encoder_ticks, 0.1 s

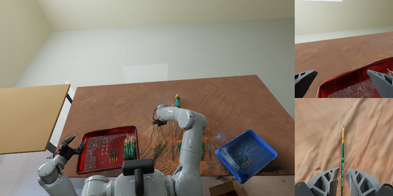R joints -154 72 114 -82 160 33 -16, 507 -172 42, 17 2 -98, 16 -99 1, 15. L joints 106 -70 -148 -118 -11 38 -73, 357 409 217, 89 -35 -28, -37 -93 -1, 79. Camera -120 -42 1152, 65 -3 -76, -8 -100 -3
294,2869,3348,1118,3868,2425,1865,15,3252,1255,361,704,1926,2479,1218,79

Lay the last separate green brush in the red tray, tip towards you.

268,2880,3350,1148,3864,2425,1872,16,3252,1255,361,704,1926,2479,1218,79
